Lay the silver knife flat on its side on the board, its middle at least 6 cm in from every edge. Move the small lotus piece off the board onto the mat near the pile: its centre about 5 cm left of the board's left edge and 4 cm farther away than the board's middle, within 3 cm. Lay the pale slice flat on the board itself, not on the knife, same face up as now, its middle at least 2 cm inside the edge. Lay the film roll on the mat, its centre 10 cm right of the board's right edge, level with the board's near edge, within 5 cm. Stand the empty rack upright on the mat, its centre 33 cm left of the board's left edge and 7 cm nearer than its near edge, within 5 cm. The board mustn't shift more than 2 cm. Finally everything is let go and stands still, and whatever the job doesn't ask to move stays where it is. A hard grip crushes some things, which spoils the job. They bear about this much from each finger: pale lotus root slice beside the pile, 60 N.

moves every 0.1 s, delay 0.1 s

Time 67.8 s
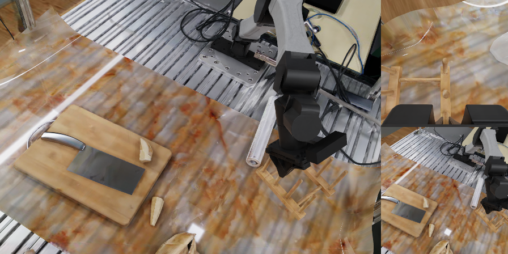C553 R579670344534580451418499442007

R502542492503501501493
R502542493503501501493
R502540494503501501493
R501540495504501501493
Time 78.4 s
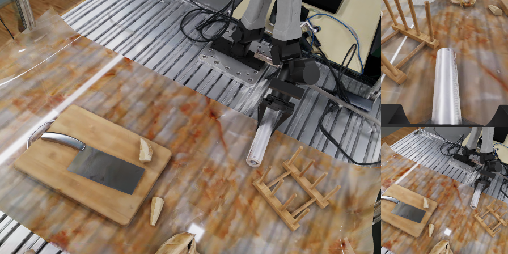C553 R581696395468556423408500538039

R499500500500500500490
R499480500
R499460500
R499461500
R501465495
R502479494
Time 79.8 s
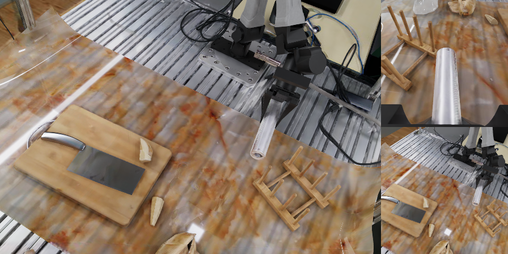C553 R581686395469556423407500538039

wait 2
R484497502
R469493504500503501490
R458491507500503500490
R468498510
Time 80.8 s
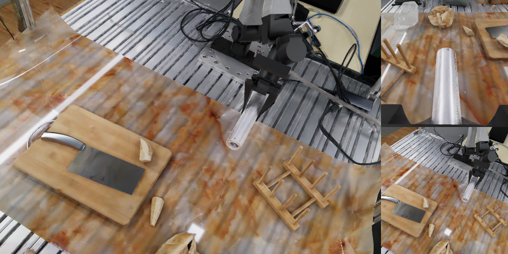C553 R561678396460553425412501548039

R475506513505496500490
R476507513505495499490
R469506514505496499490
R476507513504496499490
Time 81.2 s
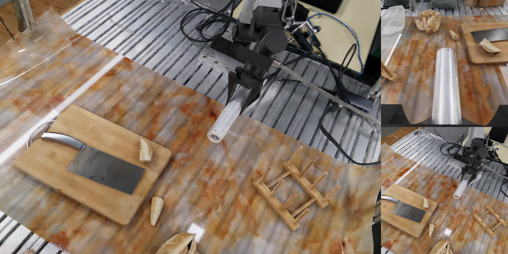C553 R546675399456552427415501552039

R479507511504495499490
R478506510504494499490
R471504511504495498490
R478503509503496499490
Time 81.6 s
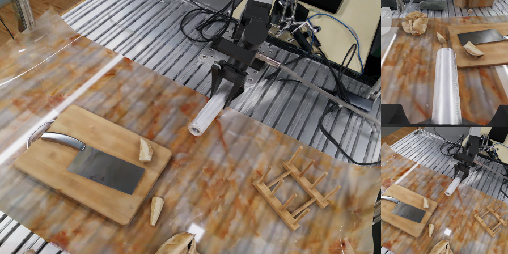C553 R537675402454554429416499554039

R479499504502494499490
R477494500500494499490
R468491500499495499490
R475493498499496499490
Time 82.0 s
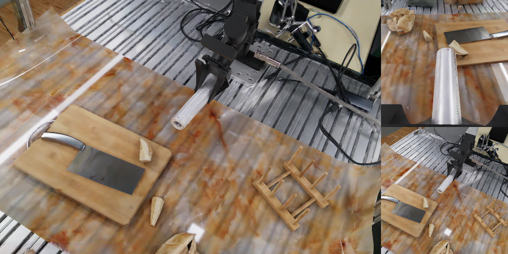C553 R524673406451554432418499557039

R477498498500494499490
R476502499501494498490
R468502500501495498490
R475501498501496498490
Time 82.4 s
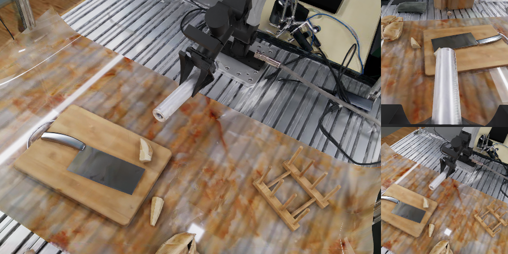C553 R515672408451555433419499558039

R476501497500495499490
R473502497500495498490
R466503499500496498490
R472503499500496499490
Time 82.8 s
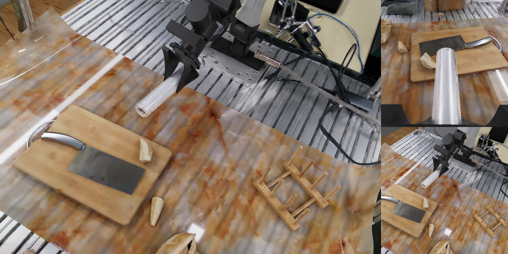C553 R502671410449556435421498561039

R474503498499495499490
R472504497499495499490
R464505498499496498490
R471504499499497499490
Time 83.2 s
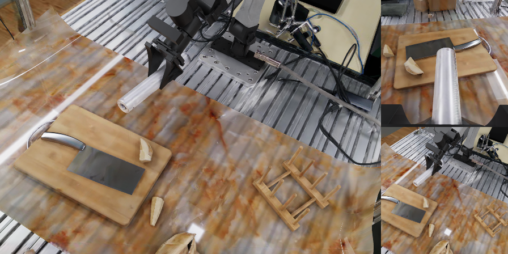C553 R493671411448556436422498562039

R472505498499496499490
R471507497499496499490
R463508498498497499490
R471508500499497499490
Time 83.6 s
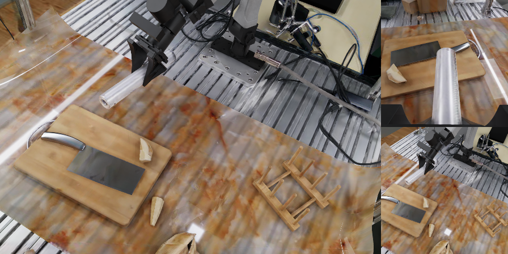C553 R480672413446557438424498564039

R471509499499497499490
R469509497498497499490
R462511498498497499490
R472511500498497499490
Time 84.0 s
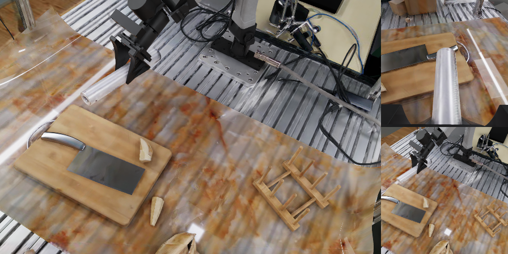C553 R468673415444556439425498566039

R471513500499497499490
R469513499499497499490
R461515498498498499490
R472515500499498498490
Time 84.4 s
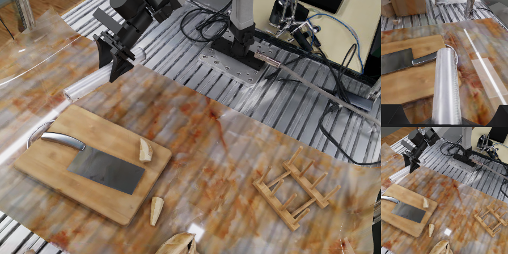C553 R457674416442556440427498568039

R473517502499498498490
R471518501499497498490
R463519500499497498490
R473519501499498498490
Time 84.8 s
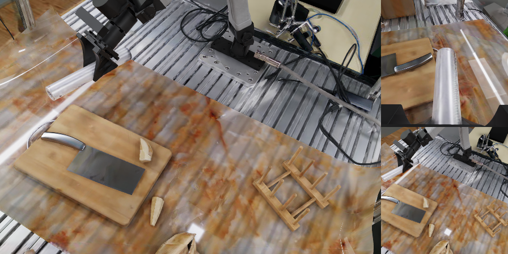C553 R447676418441555441428497570039

R474520503499498497490
R473521502499498497490
R463522501499498497490
R473521502499498497490
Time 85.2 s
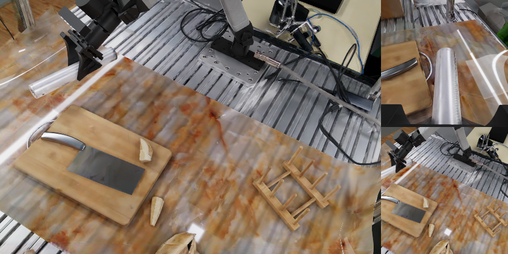C553 R435678419439555443430497572039

R475522504499498497490
R474524503499498496490
R465525502499498497490
R475524502499498496490
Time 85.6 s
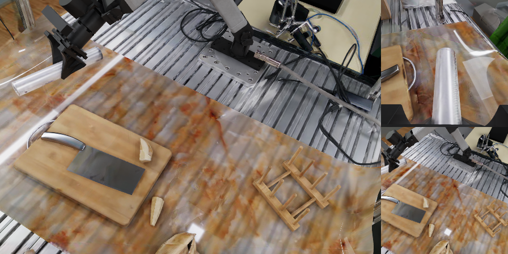C553 R424680421437554444432497573039

R481529503500498495490
R485531502500497495490
R483532500499497496490
R486532501499497496490
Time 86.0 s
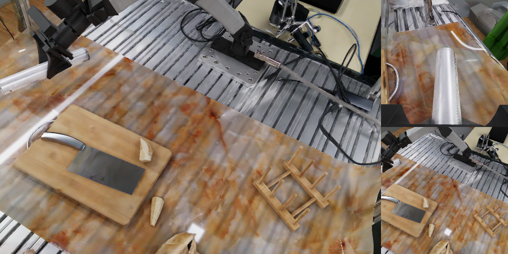C553 R415684422436554446434497575039

R494528501499497495490
R498527500499496496490
R501526498499496497490
R500526497499496497490
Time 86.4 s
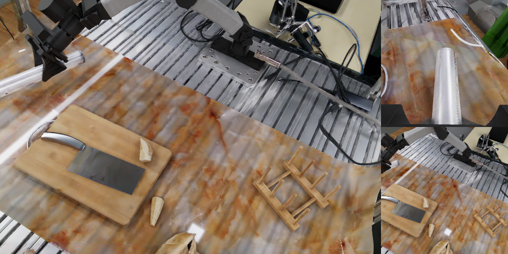C553 R413688424436556446434498575039

R500527497499496498490
R499527497499496498490
R500523497498496498490
R500522497498496499490
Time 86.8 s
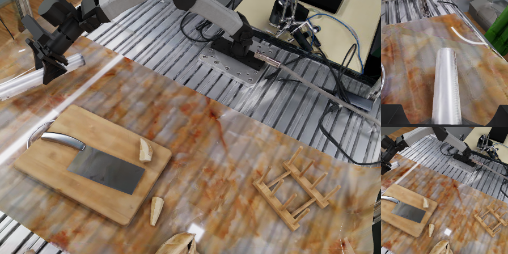C553 R413692424438557447434498575039

R499521497498496499490
R499519497498496500490
R499518497498496500490
R499516497498496500490
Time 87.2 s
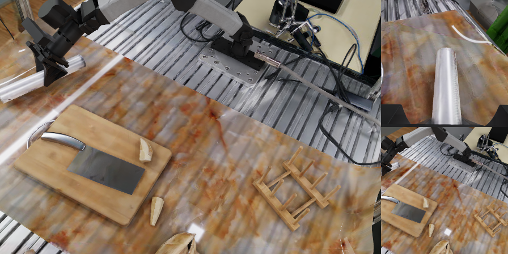C553 R413693424438558447434499575039

R499515497498496500490
R499515497498496500490
R499515497497496500490
R499513497498497500490
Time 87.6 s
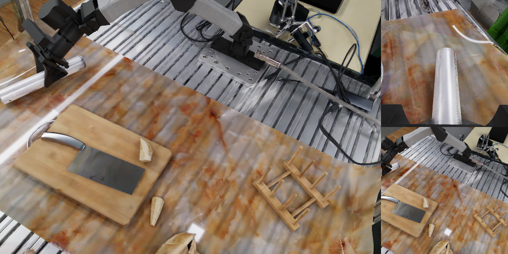C553 R413696423439557445433500574039

R498507498
R499502499
hold
hold
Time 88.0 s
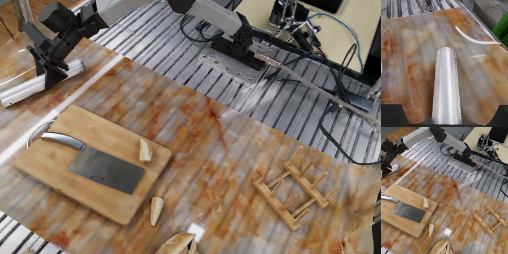C553 R413696423440556444432500573039

hold
R500501499500500500520
R500501499500500500520
R500501499500500500516
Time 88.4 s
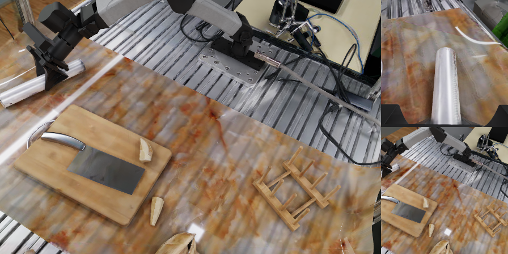C553 R412696423439556443431500573060

R502503500
R503505501
R504505501
R503505501
R505489503
R507473504
R509458506
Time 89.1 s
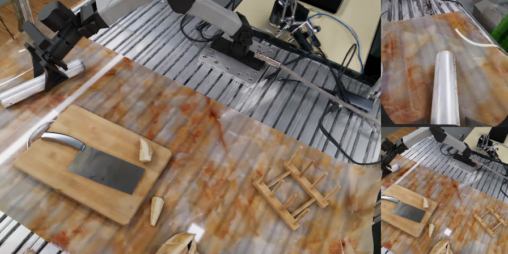C553 R413696423440556443431500573059

R510442508
R519430511
R514431510499500504500
R523435514499500504500
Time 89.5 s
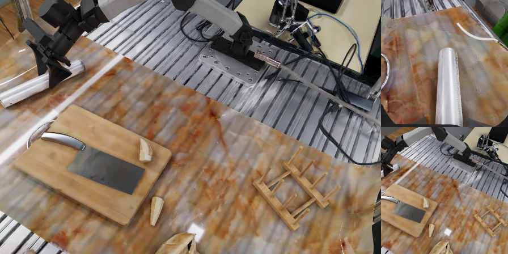C553 R416684424440557443431500573059

R519457511
R518480510
R511490506
R510493506
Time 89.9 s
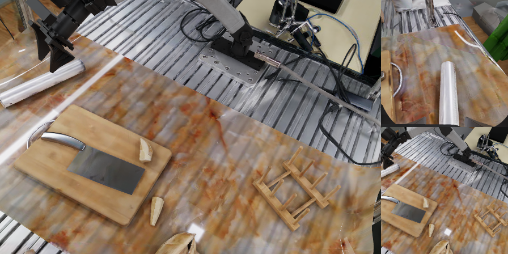C553 R418678426439555443431499573059

R509491505
R508489505
R508488505
R505486503
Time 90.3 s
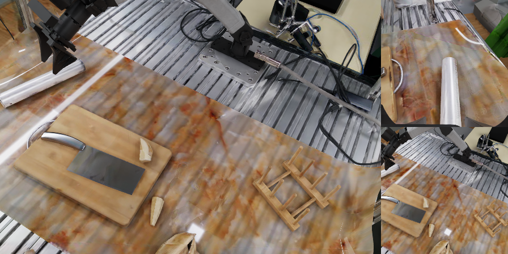C553 R420679427441557444431501573059

R502488502
R500494500
hold
R501506500
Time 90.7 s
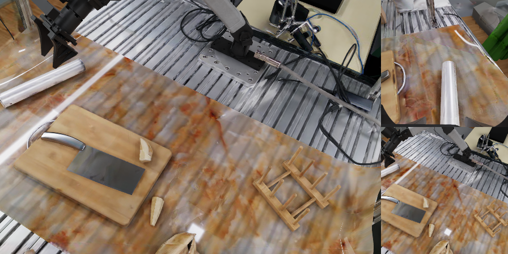C553 R421675427439556443431500573059

R500505500
R500505500
R500504500
R500504500
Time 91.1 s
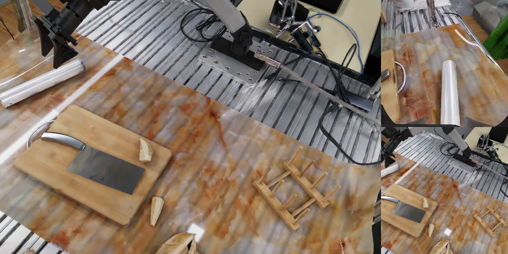C553 R421675427440556443431500573059

R500504500
R500504500
R500504500
R500504500
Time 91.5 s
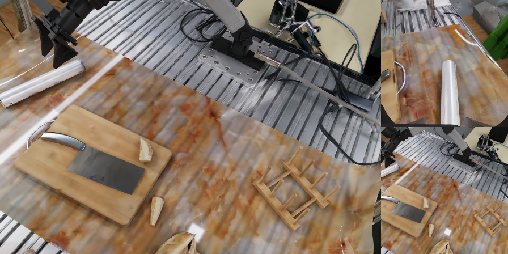C553 R421675427440556443431500573059

R500504500
R500504500
R500504500
R500504500
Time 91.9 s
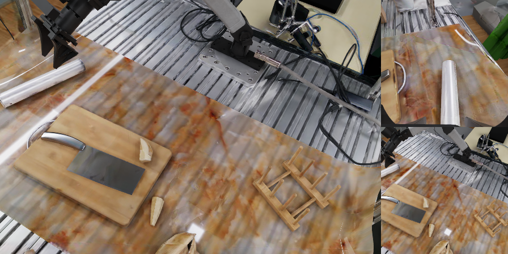C553 R421675427440556443431500573059

R500504500
R500504500
R499503500
